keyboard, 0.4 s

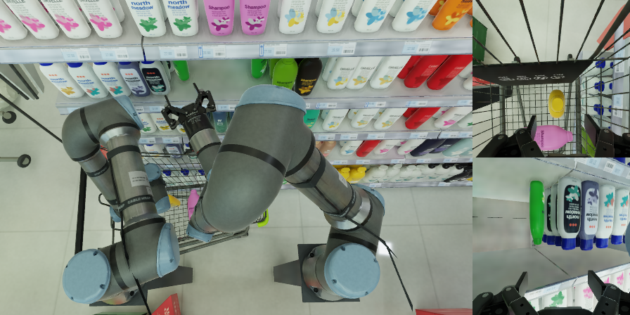R -175 742 505, -44 2 90, -90 1 -44, 87. L -397 1405 373, -15 99 -1, -9 -1 100, 72. Camera 948, -1 93 37, 100 1 0

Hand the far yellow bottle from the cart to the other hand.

L> d2 f24 w2 k1 e1
